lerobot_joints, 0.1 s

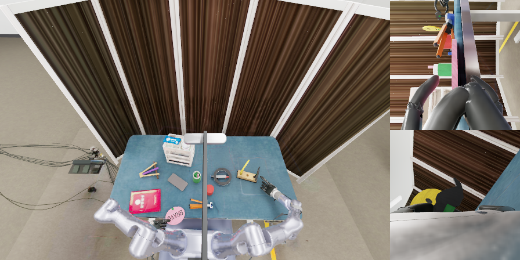R joints 14 -89 58 -25 -19 -46 39, 434 -467 94, 84 44 31, 44 -24 -86, 62, tips -17 89 126, -32 135 145, -31 74 86, -43 74 67, -58 71 57. L joints -29 -81 18 -85 127 25 203, 137 199 3, 57 -82 -1, -1 1 -100, 43, tips 22 92 123, 45 123 144, 34 77 77, 47 83 63, 62 81 51. Camera -63 18 1289, 62 2 -79, 3 -100 0
{"right_j1.pos": 14.0, "right_j2.pos": -89.1, "right_j3.pos": 58.2, "right_j4.pos": -24.9, "right_j5.pos": -19.2, "right_j6.pos": -46.1, "right_j7.pos": 38.5, "right_grip.pos": 65, "right_thumb_x.pos": -17.4, "right_thumb_y.pos": 88.6, "right_thumb_z.pos": 125.8, "right_index_x.pos": -32.1, "right_index_y.pos": 134.7, "right_index_z.pos": 144.5, "right_middle_x.pos": -31.1, "right_middle_y.pos": 74.1, "right_middle_z.pos": 86.0, "right_ring_x.pos": -42.6, "right_ring_y.pos": 74.4, "right_ring_z.pos": 67.1, "right_little_x.pos": -58.5, "right_little_y.pos": 71.3, "right_little_z.pos": 57.2, "left_j1.pos": -29.3, "left_j2.pos": -80.6, "left_j3.pos": 17.5, "left_j4.pos": -84.5, "left_j5.pos": 126.5, "left_j6.pos": 25.5, "left_j7.pos": 202.6, "left_grip.pos": 45, "left_thumb_x.pos": 22.1, "left_thumb_y.pos": 91.8, "left_thumb_z.pos": 123.1, "left_index_x.pos": 44.7, "left_index_y.pos": 123.3, "left_index_z.pos": 143.6, "left_middle_x.pos": 33.7, "left_middle_y.pos": 76.9, "left_middle_z.pos": 77.0, "left_ring_x.pos": 46.7, "left_ring_y.pos": 83.4, "left_ring_z.pos": 62.7, "left_little_x.pos": 61.5, "left_little_y.pos": 80.9, "left_little_z.pos": 51.3}

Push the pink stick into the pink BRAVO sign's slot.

{"right_j1.pos": 14.0, "right_j2.pos": -89.1, "right_j3.pos": 58.2, "right_j4.pos": -24.9, "right_j5.pos": -19.2, "right_j6.pos": -46.1, "right_j7.pos": 38.5, "right_grip.pos": 69, "right_thumb_x.pos": -17.3, "right_thumb_y.pos": 89.0, "right_thumb_z.pos": 125.3, "right_index_x.pos": -32.1, "right_index_y.pos": 133.9, "right_index_z.pos": 144.5, "right_middle_x.pos": -31.1, "right_middle_y.pos": 74.1, "right_middle_z.pos": 86.0, "right_ring_x.pos": -42.6, "right_ring_y.pos": 74.4, "right_ring_z.pos": 67.1, "right_little_x.pos": -58.5, "right_little_y.pos": 71.3, "right_little_z.pos": 57.2, "left_j1.pos": -30.0, "left_j2.pos": -80.9, "left_j3.pos": 16.4, "left_j4.pos": -85.3, "left_j5.pos": 126.0, "left_j6.pos": 24.5, "left_j7.pos": 202.7, "left_grip.pos": 43, "left_thumb_x.pos": 22.2, "left_thumb_y.pos": 91.7, "left_thumb_z.pos": 123.2, "left_index_x.pos": 44.7, "left_index_y.pos": 123.4, "left_index_z.pos": 143.7, "left_middle_x.pos": 33.7, "left_middle_y.pos": 76.9, "left_middle_z.pos": 77.0, "left_ring_x.pos": 46.7, "left_ring_y.pos": 83.4, "left_ring_z.pos": 62.6, "left_little_x.pos": 61.5, "left_little_y.pos": 80.9, "left_little_z.pos": 51.3}
